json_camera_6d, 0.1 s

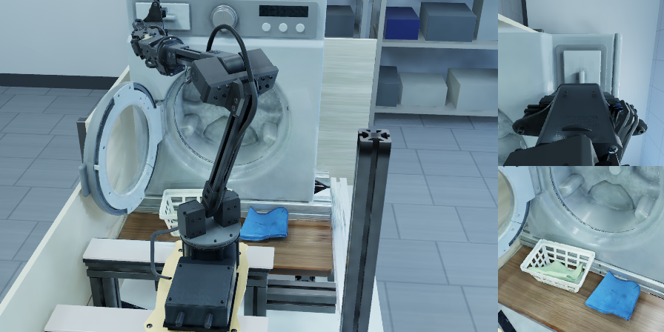R -166 -266 1140, -6 -47 88, 0 -88 -47, 30. Camera 741, 0 -88 -48
{"arm": {"position": [-0.166, -0.266, 1.140], "rotation": [-0.998, 0.023, -0.053, 0.004, -0.885, -0.466], "gripper": 0.030}}

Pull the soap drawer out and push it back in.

{"arm": {"position": [-0.163, -0.276, 1.156], "rotation": [-0.999, 0.025, -0.047, 0.000, -0.883, -0.470], "gripper": 0.030}}
